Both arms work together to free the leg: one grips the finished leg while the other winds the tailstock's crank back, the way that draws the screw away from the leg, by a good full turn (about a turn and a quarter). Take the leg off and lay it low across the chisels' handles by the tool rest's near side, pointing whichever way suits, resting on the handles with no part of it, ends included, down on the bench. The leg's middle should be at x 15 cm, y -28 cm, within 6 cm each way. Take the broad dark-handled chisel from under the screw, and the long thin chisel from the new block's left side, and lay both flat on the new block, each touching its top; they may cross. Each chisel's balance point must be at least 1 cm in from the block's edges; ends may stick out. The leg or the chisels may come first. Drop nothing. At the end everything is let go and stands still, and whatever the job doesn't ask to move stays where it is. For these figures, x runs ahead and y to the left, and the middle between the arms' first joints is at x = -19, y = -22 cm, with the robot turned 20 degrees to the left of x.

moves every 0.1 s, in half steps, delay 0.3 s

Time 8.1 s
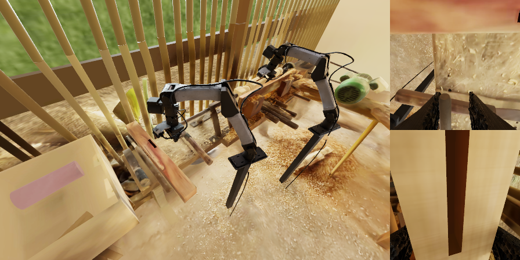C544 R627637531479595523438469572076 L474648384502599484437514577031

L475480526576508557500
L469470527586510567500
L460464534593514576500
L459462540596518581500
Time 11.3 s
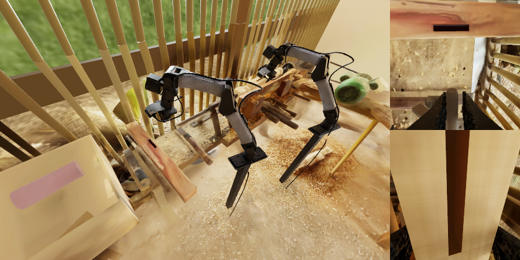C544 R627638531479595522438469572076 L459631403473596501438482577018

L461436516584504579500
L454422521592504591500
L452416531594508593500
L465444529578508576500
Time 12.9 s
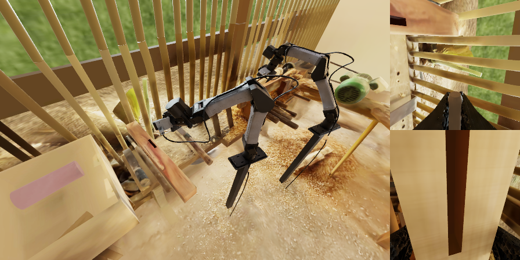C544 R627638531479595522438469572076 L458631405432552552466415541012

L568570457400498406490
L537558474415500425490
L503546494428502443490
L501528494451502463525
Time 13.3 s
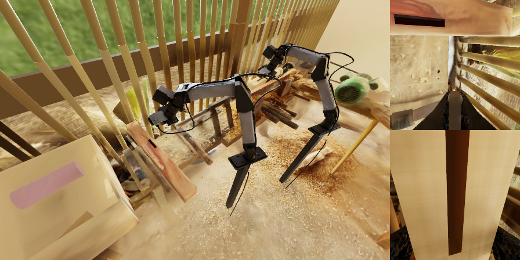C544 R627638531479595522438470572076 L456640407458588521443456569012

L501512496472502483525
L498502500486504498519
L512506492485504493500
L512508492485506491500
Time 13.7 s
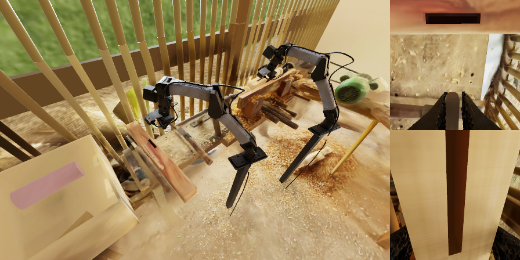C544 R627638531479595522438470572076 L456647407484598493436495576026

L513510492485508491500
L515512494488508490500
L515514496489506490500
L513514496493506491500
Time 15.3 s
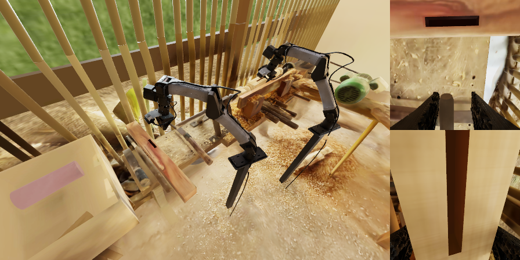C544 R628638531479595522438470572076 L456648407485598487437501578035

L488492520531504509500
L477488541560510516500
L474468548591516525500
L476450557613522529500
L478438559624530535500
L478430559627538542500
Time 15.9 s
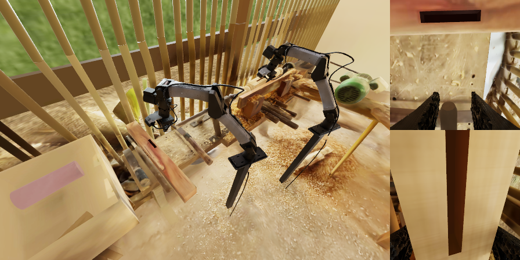C544 R628638531479595522438470572076 L456651407486599497438493578035

L472422556623544551492
L467408553619546563492
L472418536593534564485
L479430519571518561490
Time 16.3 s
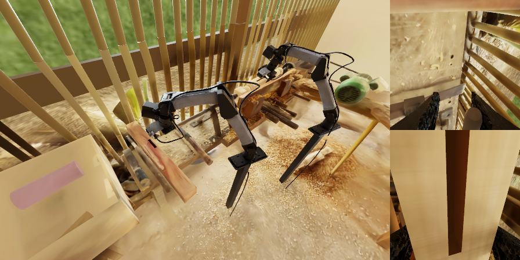C544 R628638531479595522438470572076 L458650408482586549443451566034

L499484496534504530495
L518538477507494497500
L527550470493494481500
L534554469488494474500
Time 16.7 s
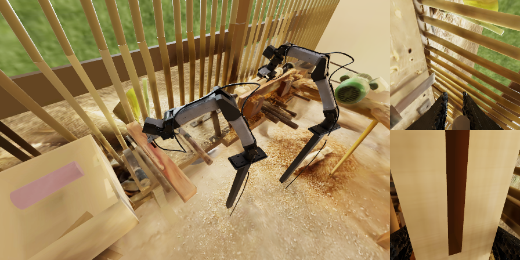C544 R628638531479595522438470572076 L456648411475553581463418543019

L543558463475498465500
L554568454463500453500
L560568447456502448500
L561566441454502448500
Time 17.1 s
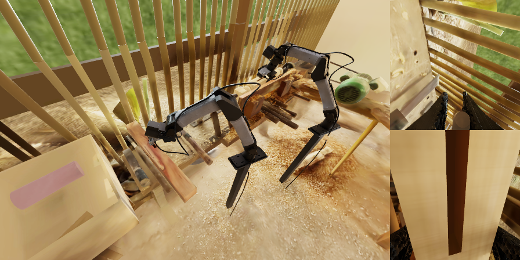C544 R628638531479595522438470572076 L458652410474555579462419544019

L567558436452502447500
L572552431450502445500
L577542426450502445500
L582532421449504443500
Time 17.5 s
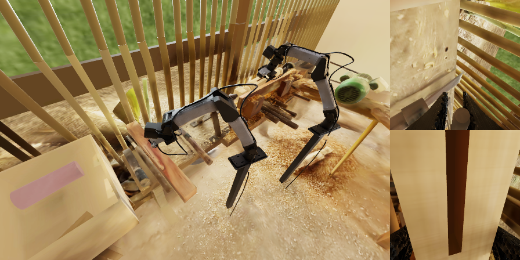C544 R628638531479595522438470572076 L462658405485572568451435558019

L589520416447504442500
L596508411445504440500
L584496413448504447500
L571486417451502451500
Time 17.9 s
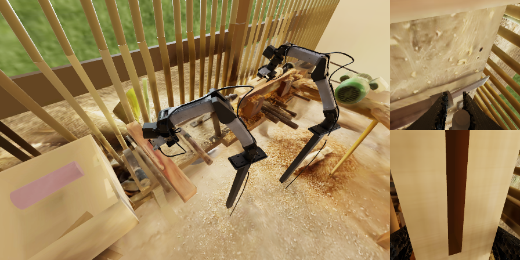C544 R628638531479595522438470572076 L467662398499586552441458569019

L560488433464500460500
L550492444473498469500
L502486488507500505519
L457476529538502539519
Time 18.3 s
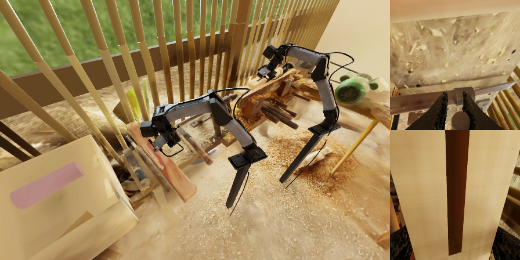C544 R628637531479595522438470572076 L472661392514593535439480576019

L439472534559502561510
L422454540572500581500
L413430526568490605500
L408416515563478622500
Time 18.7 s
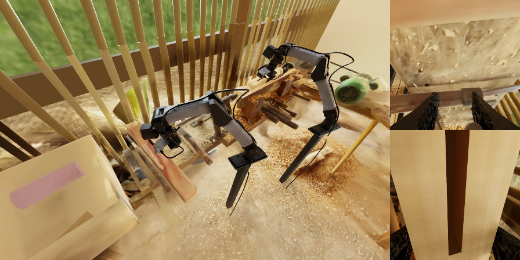C544 R627637531479595522438469572076 L474663390514592537439479576037

L419408513558468623500
L428400508555462619500
L451424504548464591500
L475450504543466570500
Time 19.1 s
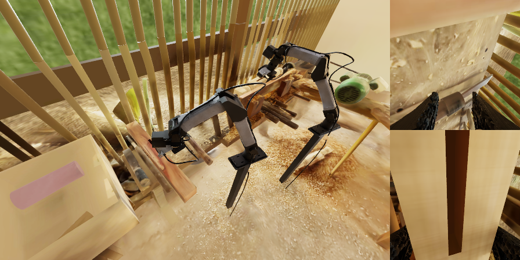C544 R627637531479595522438469572076 L471663393478577561448438559037

L480452501532478552462
L484452497523488532462
L497476493514494511483
L502488490510496504490
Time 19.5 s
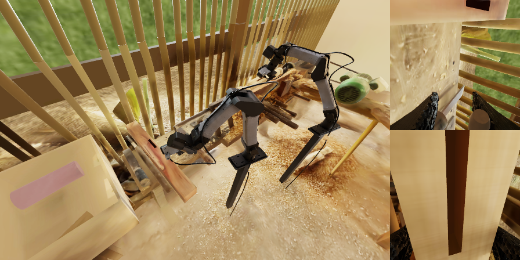C544 R627637531479595522438469572076 L468659394442549565469413538027

L501490492508498503490
L501490492508498503490
L545518473476498463490
L591548454446500422490
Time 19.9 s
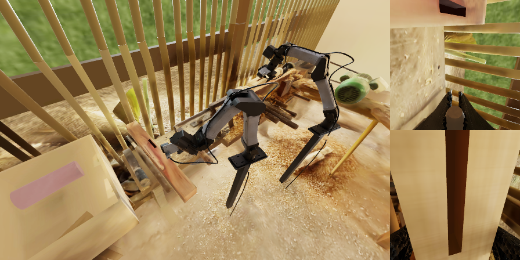C544 R627637531479595522438469572076 L467656395437541566475409533010

L597530439424500410490
L599512431416498407491
L597492427408496406491
L596476425404494407491
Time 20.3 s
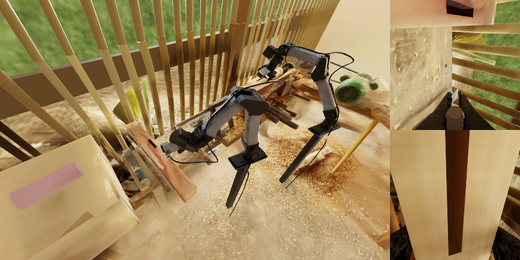C544 R627637531479595522438469572076 L469656393442554561466416542010

L591462428406494409491
L586448433411494414491
L543440459422496432491
L501434482433500450491
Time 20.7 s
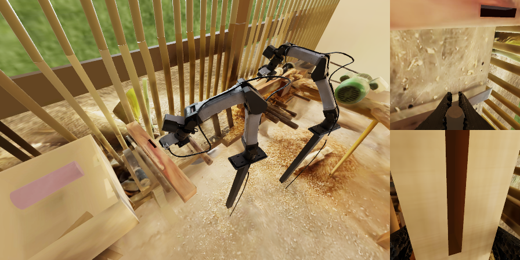C544 R627637531479595522438469572076 L474653387467590530444456570010

L496448489456500470523
L493462491473500489523
L493474495489500504517
L503484494492500501500
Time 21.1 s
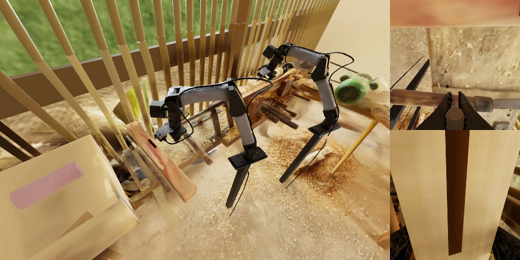C544 R627637531479595522438469572076 L477647383501600495437504577012

L502486498
L502486498
L502470502504500513500
L503456507513500529500
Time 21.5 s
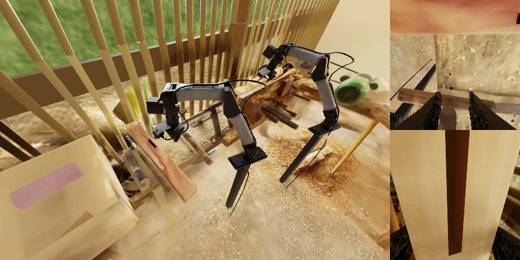C544 R627637531479595522438469572076 L475645382501599489437509577031

L509444506520502540508
L504430511526504553508
L512442498521536554505
L528464489512570547500
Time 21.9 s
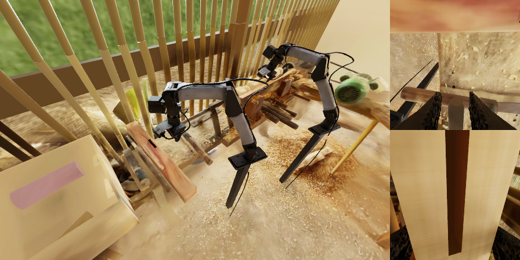C544 R627637531479595522438469572076 L477643382499599489437508577033

L548484480501596541500
L554490479495610540500
L543502495495618544500
L533508508496622548500
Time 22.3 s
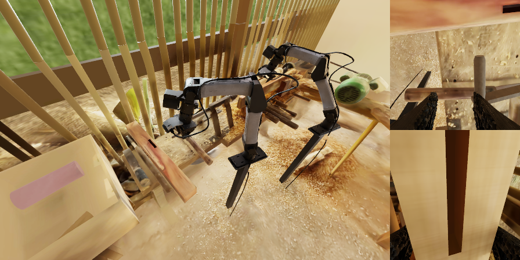C544 R627637531479595522438469572076 L487635380480598497449492585040

L519530532500622549509
L510548548504620549509
L502562563506620550511
L497564566509618552507
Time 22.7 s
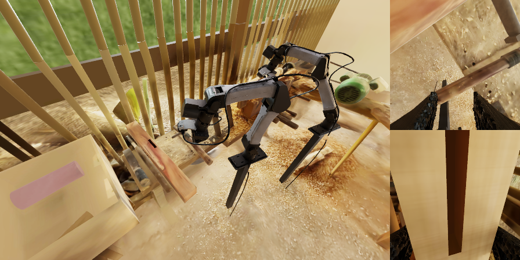C544 R627637531479595522438469572076 L501639376471595508496490599042

L495562568511616557510
L495560568512614559507
L485532552510584550500
L474506534509554542500
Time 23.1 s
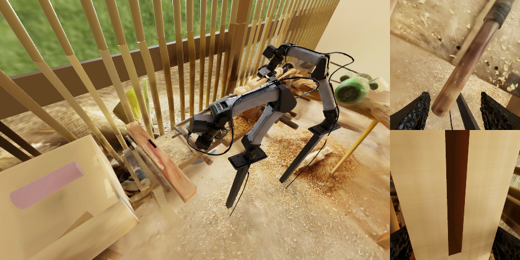C544 R627637531479595522438469572076 L509653383472592528547488587056

L468490521509530534500
L475490518510518524500
L481494515511512518500
L485494516511510516500
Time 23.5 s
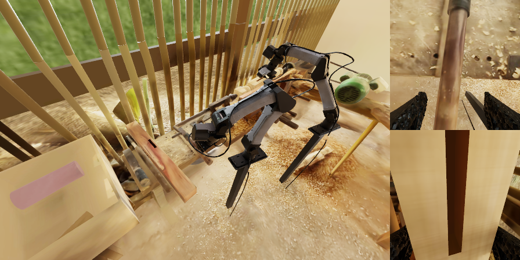C544 R627637531479595522438469572076 L511660388472587540577495564061

L488496512510508512500
L492496511509504508500
L493496507505502505500
L497498504
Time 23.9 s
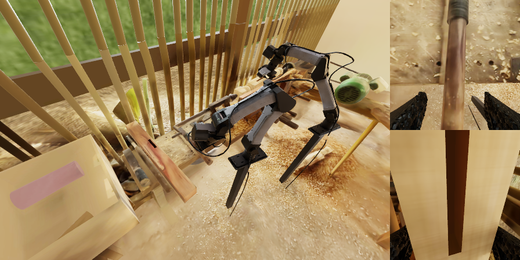C544 R627637531479595522438469572076 L510659389469585543580499560061

hold
hold
L502502498
hold
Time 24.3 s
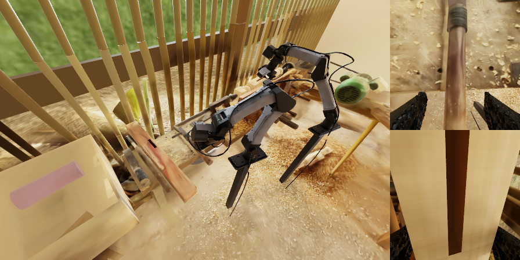C544 R627637531479595522438469572076 L508659390467582546581500558061

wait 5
L493524515
L483548532
L475558538
L465552537497500504500
L458538523494496509500
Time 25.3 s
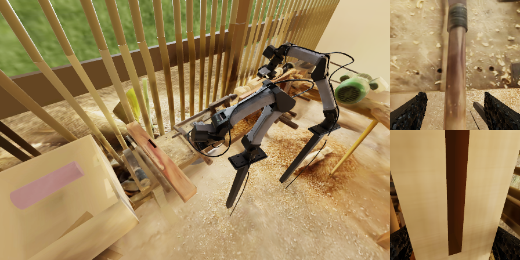C544 R627637531479595522438469572076 L508660391468582547581499558061

L459530517494496509500
L465526516494496509500
L472514510497496508500
L477512506497496508490
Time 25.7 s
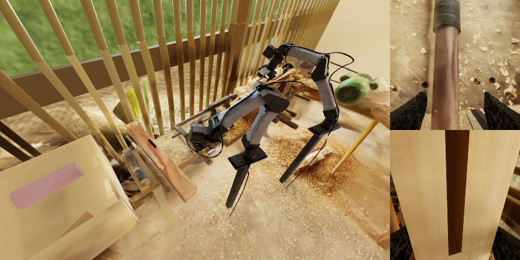C544 R627637531479595522438469572076 L507670397471583548583496556061

L479512507497496506490
L482516509495498505495
L484516510495498503500
L485516508495498503500
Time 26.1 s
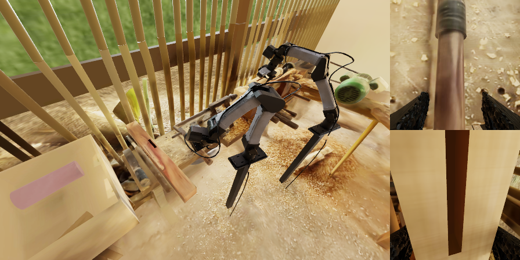C544 R627637531479595522438469572076 L504672399470582548582497557054

L483516507495498503500
L485512506495498503500
L487506504495498505500
L490502500495498505500
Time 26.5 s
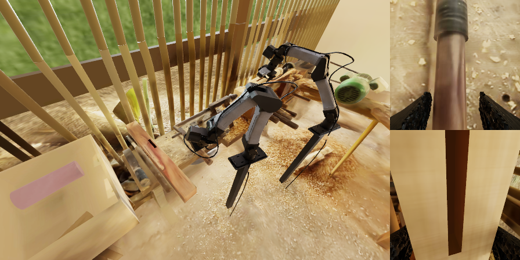C544 R627637531479595522438469572076 L503675400470582548582497557052

L492502501495498503500
L492500501
L492500501
L492500501
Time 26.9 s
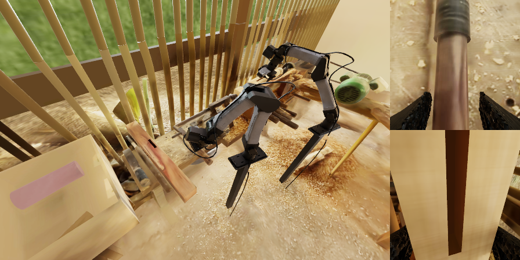C544 R627637531479595522438469572076 L502676401470582548582497557052

L494500499
hold
hold
hold
